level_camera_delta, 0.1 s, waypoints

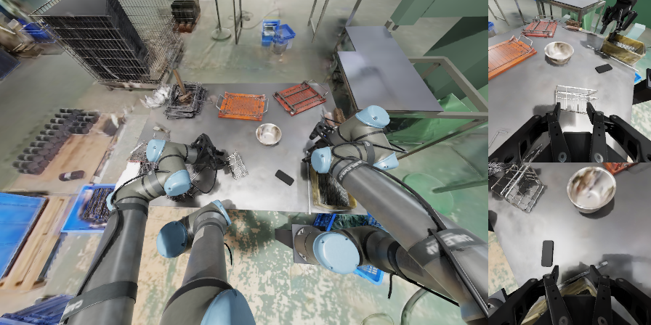R 291 627 314, -29 95 9, 57 9 82, 66. L -122 611 299, 61 75 26, 48 -8 -87, 58. Camera 753, -4 91 41, 100 4 0

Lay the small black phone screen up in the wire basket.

R433538457489501479501 L500500500500500500499
